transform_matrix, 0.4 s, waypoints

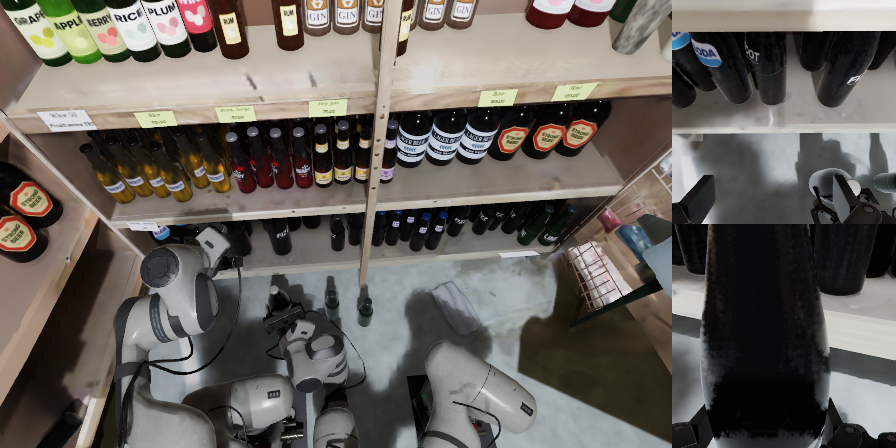R 344 234 -14, 86 30 -42, 33 -94 -1, 77. L 347 342 333, 46 1 -89, 0 -100 -1, 88. Camera -94 37 1191, 53 -2 -85, -8 -100 -2
right matrix: 0.394 0.329 0.858 0.344 0.131 -0.944 0.302 0.234 0.910 -0.007 -0.415 -0.014; gripper: 0.077
left matrix: 0.886 0.000 0.464 0.347 -0.003 -1.000 0.005 0.342 0.464 -0.006 -0.886 0.333; gripper: 0.088

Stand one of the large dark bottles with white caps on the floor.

right matrix: 0.397 0.318 0.861 0.346 0.132 -0.948 0.289 0.228 0.908 -0.001 -0.418 -0.018; gripper: 0.037
